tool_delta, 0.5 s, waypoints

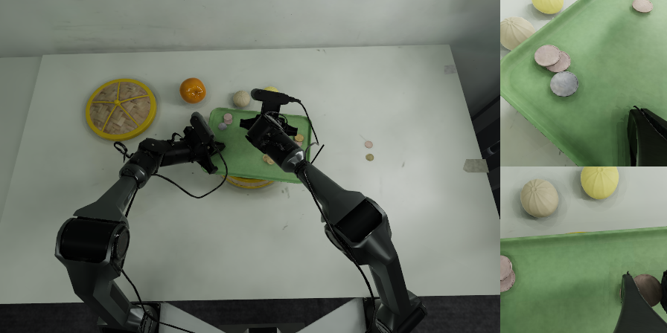R 42 805 430, 10 84 53, 98 0 -19, 23. L -97 831 376, 64 66 39, 52 0 -85, 0. Camera 912, -2 93 36, 100 2 0

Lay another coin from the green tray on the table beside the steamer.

R481680490513500478497 L500500500500500500500
